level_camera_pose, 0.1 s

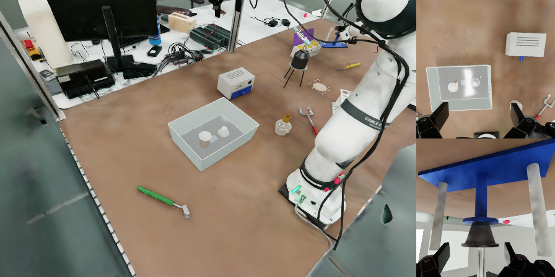R 1058 658 1709, 15 42 89, -99 2 16, 80. L 90 302 840, 6 100 0, 80 -5 60, 89. Camera 788, 5 76 65, 100 -7 0
R765664677515542589401502516080 L523575460506600500580495560089

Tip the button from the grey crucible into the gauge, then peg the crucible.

R765666679514545588401500516080
